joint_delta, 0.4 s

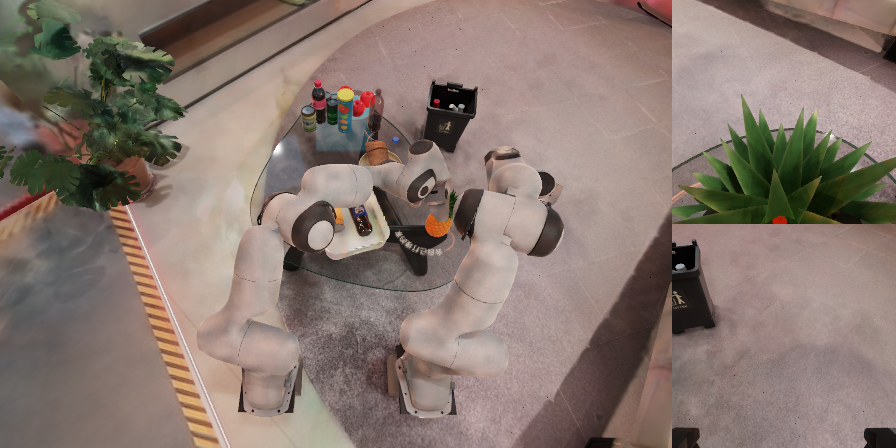R joints -16 29 -12 -112 64 179 -14, 575 -641 202, 53 -33 -78, -50 -86 3, 77. L joints -15 46 -41 -87 4 141 101, 486 -342 231, -11 -49 -87, -98 20 1, 44. Camera -172 32 1251, 49 0 -87, 1 -100 0

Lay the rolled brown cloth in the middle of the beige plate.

R460491521505529502466501 L475534520521516522494493
